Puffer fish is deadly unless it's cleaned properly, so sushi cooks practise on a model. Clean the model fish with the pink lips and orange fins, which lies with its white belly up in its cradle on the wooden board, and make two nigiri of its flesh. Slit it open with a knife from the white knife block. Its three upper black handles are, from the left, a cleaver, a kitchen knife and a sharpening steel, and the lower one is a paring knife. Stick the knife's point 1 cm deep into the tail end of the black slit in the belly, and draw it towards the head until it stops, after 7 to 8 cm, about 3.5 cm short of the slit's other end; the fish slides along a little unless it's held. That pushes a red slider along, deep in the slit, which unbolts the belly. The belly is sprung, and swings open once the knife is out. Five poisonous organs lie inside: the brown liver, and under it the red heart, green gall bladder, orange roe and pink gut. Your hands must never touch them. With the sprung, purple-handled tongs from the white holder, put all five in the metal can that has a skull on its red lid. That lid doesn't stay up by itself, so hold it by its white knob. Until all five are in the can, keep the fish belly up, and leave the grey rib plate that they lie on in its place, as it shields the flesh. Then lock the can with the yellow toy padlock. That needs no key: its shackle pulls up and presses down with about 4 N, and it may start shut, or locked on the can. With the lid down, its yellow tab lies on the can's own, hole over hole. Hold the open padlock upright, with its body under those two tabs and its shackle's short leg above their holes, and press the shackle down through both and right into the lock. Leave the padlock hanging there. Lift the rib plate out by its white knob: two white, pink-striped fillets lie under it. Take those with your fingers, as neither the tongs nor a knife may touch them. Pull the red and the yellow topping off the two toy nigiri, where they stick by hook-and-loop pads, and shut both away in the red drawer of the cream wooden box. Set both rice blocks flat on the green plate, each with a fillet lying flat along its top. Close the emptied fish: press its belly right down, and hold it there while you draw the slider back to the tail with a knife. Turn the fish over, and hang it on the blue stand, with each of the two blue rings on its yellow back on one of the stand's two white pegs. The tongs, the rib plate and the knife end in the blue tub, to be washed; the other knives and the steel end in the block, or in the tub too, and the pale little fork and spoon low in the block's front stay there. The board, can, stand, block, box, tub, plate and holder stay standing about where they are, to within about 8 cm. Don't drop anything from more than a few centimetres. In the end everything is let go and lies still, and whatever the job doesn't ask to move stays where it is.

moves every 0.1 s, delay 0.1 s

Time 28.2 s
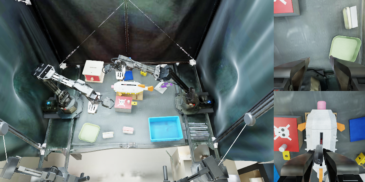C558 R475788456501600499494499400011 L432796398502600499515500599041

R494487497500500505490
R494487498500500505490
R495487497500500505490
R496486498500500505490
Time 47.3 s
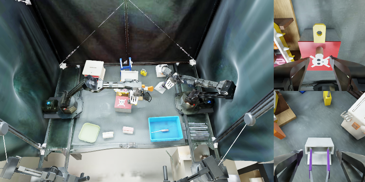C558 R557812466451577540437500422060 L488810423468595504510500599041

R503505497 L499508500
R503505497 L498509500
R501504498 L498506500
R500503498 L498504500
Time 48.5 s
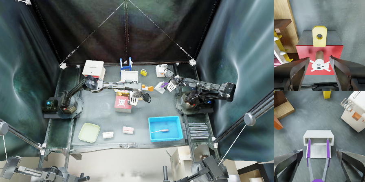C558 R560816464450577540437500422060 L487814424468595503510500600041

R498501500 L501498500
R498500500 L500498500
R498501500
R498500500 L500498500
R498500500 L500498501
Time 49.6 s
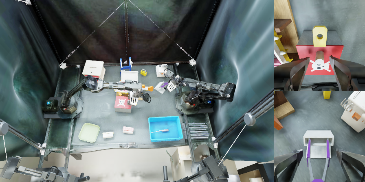C558 R560816464450577540437500422060 L487814424468595503509500600041

R498500500
R497500500
R497500501
R498501500
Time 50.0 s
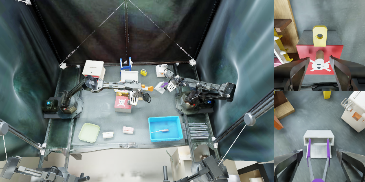C558 R560816463450577540437500422060 L487814424468595503509500600041

R498500500
R498500500
R498501500
R497500501
R498500501
R497500501
R498501500 L501502499
R498500500 L500505499
R497500500 L500504499
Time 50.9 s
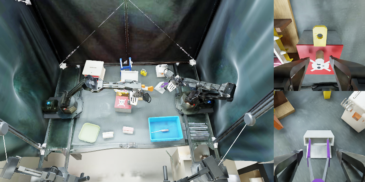C558 R560816463450577540437500422061 L487814424468595503509500600041

R497500500 L500503499
R497500500 L500502499
R497500500 L500502499
R498500500 L500502499
R498500500 L500503499
R497500501 L500503499
R497500500 L500502498
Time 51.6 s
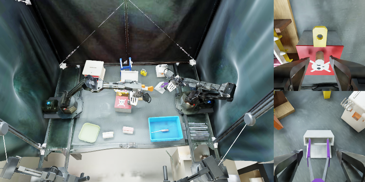C558 R560816463450577540437500422061 L487814424468595503509500600041

R498500500 L500502499
R498500501 L500502499
R497500501 L500503499
R498501500 L500502499
R498500501
R497500500
R498500501
R498500500 L500502499
R497500501
R498500501
R498501500
R497500500
R498500501
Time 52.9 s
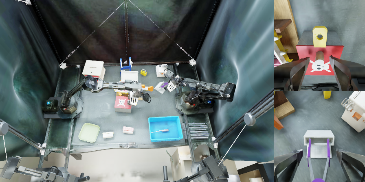C558 R560816463450577540437500422061 L487814424468595503509500600041

R498500500
R497500501
R497500500
R498501500
R498500501
R498500500
R497500501499500500471 L500500500500500500473
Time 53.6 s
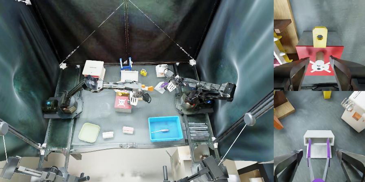C558 R560816463450577540437500422061 L487814424468595503509500600041

R498500501499500500471 L500499500500500500473
R498500501499501500482 L500499500500500500484
R498500501499501501495
R499500502
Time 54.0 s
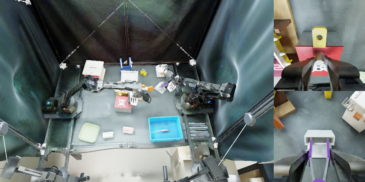C558 R560816463450577539438500422034 L487815424468595503509500600018

R498500501
R498500502499502500507 L500500500500500500506
R503493498 L498492500499500492500
R507487494 L496485501499500484500
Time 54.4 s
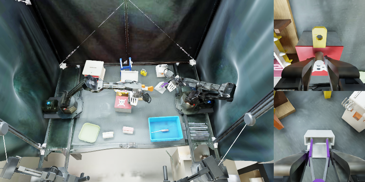C558 R561815462451577540437500422034 L487814424472596503509500600018

R509481491 L494477500499500478500
R508477491 L493473501498500476500
R506474492 L490473502498500476500
R505472492 L490473502498500475500
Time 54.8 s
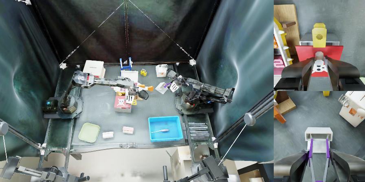C558 R566811459452578540437500422034 L485808424495600501509500600018

R493466494499497500500 L487475501498501476500
R483460496498494497500 L487477502499501477500
R482468499499495497500 L490484502499500484500
R478469501498494496500 L490486501499500485500
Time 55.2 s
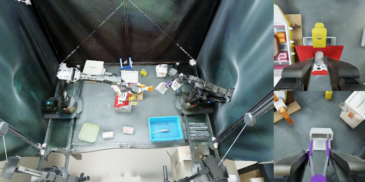C558 R564801457453580536440501420034 L482801424520598499509500600018

R473467502498493495500 L489486502499501483500
R474470502498494496500 L489487502499501484500
R472469501497493496500 L488488502499500484500
R470467501497493495500 L487488502499500483500
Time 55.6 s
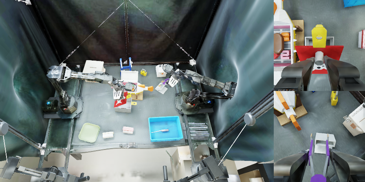C558 R557793457456584530447503415034 L478797424537593497509500600018

R473469502497494496500 L489489502499500484500
R469471501498493495500 L489491502499500484500
R465470501497492495500 L487491502499500482500
R468474500498493496500 L488493501499500484500
